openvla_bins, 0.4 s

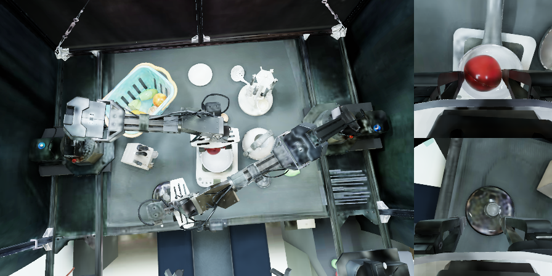R -116 222 856, -46 22 86, -23 -97 12, 51. L 22 33 866, -3 23 97, 99 -10 5, 50. Camera 964, -1 -23 -97

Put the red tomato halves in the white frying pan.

128 128 128 128 128 128 207 132 135 144 127 129 132 32
